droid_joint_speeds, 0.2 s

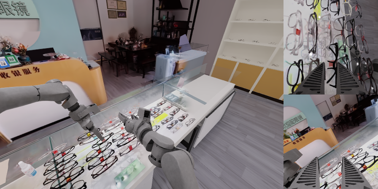R joints -68 10 -25 -128 15 -45 -9, 550 113 178, 82 47 -32, 30 -84 -45, 74. L joints -28 59 99 -77 -47 44 -59, 509 278 37, -7 -41 -91, -76 -57 31, 36. Base. Camera 54 23 649, 84 0 -55, 0 -100 0

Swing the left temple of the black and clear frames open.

[0.00, 0.00, 0.00, 0.00, 0.00, 0.00, 0.00, 0.39, 0.03, -0.02, -0.01, 0.02, -0.02, -0.01, 0.03, 0.69, 0.000, 0.000, 0.00]
